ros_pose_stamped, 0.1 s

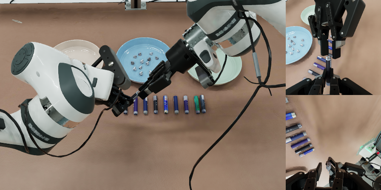R 480 -16 138, -35 71 -61, -84 6 54, 35. L 463 29 117, 25 -55 -80, -91 -42 1, 12. Camera -8 -2 854, 55 -1 -83, -1 -100 1
right_pose: {position: {x: 0.4799, y: -0.0161, z: 0.1379}, orientation: {x: -0.533, y: 0.722, z: 0.433, w: 0.079}}
right_gripper: {position: 0.0347}
left_pose: {position: {x: 0.4632, y: 0.0285, z: 0.1167}, orientation: {x: 0.799, y: -0.510, z: 0.266, w: 0.175}}
left_gripper: {position: 0.0123}

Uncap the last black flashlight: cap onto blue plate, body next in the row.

right_pose: {position: {x: 0.4818, y: -0.0122, z: 0.1399}, orientation: {x: -0.524, y: 0.725, z: 0.439, w: 0.085}}
right_gripper: {position: 0.0351}
left_pose: {position: {x: 0.4630, y: 0.0286, z: 0.1169}, orientation: {x: 0.799, y: -0.510, z: 0.266, w: 0.175}}
left_gripper: {position: 0.0000}
